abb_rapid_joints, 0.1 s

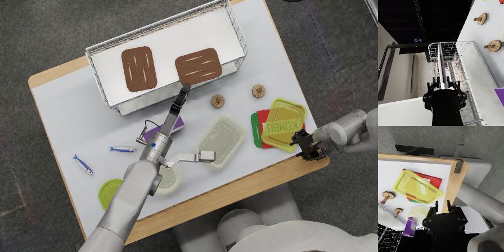R joints 86 58 -148 -113 -148 -18 -14, 197 -221 74, -5 29 -96, -99 -10 3, 29. L joints -29 41 76 -85 44 1 23, 457 23 206, 66 -74 -13, -9 10 -99, 23. Camera 285 88 1378, 7 -3 -100, -38 -92 0
T_ROB_R: MoveAbsJ [86.2,58.1,-148.4,-113.2,-148.3,-18.2,-14.0], vmax, fine, tool0;
T_ROB_R: g_MoveTo 29.0;
T_ROB_L: MoveAbsJ [-29.3,41.4,76.0,-84.8,43.7,1.1,22.7], vmax, fine, tool0;
T_ROB_L: g_MoveTo 22.7;

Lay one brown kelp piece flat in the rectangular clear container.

T_ROB_R: g_MoveTo 29.1;
T_ROB_L: MoveAbsJ [-30.3,38.9,76.1,-82.5,43.8,1.0,21.9], vmax, fine, tool0;
T_ROB_L: g_MoveTo 21.5;
